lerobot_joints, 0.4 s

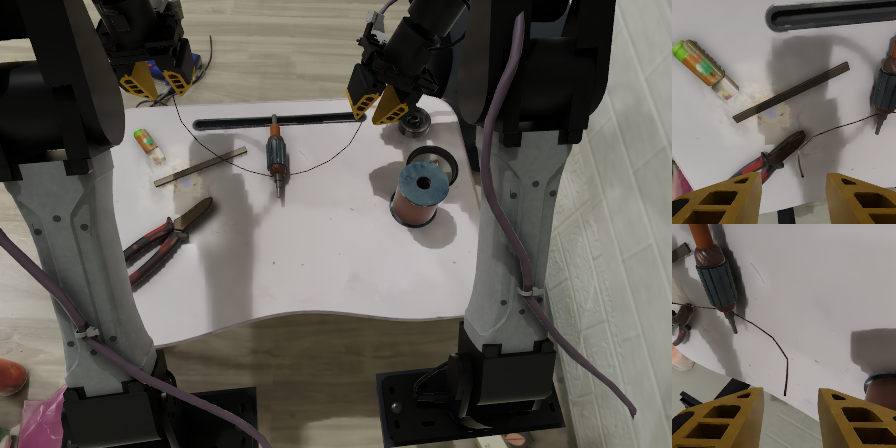R joints -1 136 111 -84 -27 -6, 390 -104 108, -27 46 -84, -5 -88 -47, 27. L joints 2 136 126 -91 7 6, 417 168 149, -18 -13 -98, -5 -99 14, 32. Camera -28 9 646, 42 -8 -91, -10 -99 4
{"right_j1.pos": -0.8, "right_j2.pos": 136.3, "right_j3.pos": 111.4, "right_j4.pos": -83.6, "right_j5.pos": -26.8, "right_j6.pos": -6.0, "right_grip.pos": 28, "left_j1.pos": 1.9, "left_j2.pos": 135.9, "left_j3.pos": 126.1, "left_j4.pos": -91.0, "left_j5.pos": 7.3, "left_j6.pos": 6.5, "left_grip.pos": 34}

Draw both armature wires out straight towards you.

{"right_j1.pos": -0.1, "right_j2.pos": 136.3, "right_j3.pos": 109.4, "right_j4.pos": -82.6, "right_j5.pos": -26.4, "right_j6.pos": -4.7, "right_grip.pos": 30, "left_j1.pos": 1.4, "left_j2.pos": 136.0, "left_j3.pos": 125.1, "left_j4.pos": -90.7, "left_j5.pos": 6.3, "left_j6.pos": 6.2, "left_grip.pos": 34}
